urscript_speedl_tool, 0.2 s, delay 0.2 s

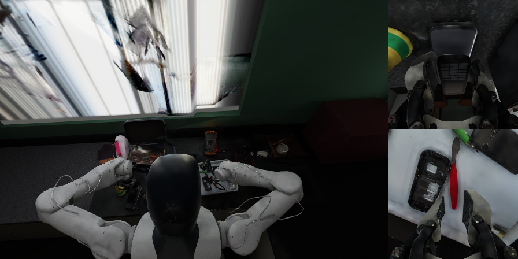R 111 1100 502, -20 95 24, 76 0 65, 25. L -407 1084 434, 2 100 -9, 100 -2 -4, 44. Camera 1145, -1 76 65, 100 1 0

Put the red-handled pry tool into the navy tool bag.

speedl(in_tool([-0.007, 0.002, 0.023, 0.00, 0.00, 0.00]), a=5) # right
rq_move(209) # right
speedl(in_tool([0.007, -0.001, 0.023, 0.00, 0.01, 0.00]), a=5) # left
rq_move(255) # left
